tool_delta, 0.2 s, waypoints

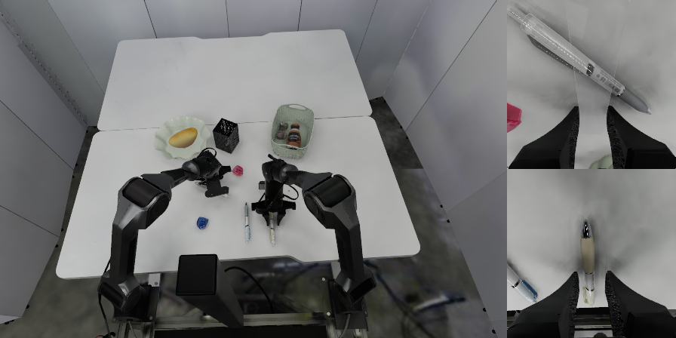R 56 944 362, 1 92 -39, 100 0 2, 26. L -167 946 536, -10 94 32, -96 -2 -27, 28. Camera 963, -1 86 52, 100 1 0

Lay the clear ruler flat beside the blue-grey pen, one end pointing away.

R500499500500500499501 L489502468500500498494
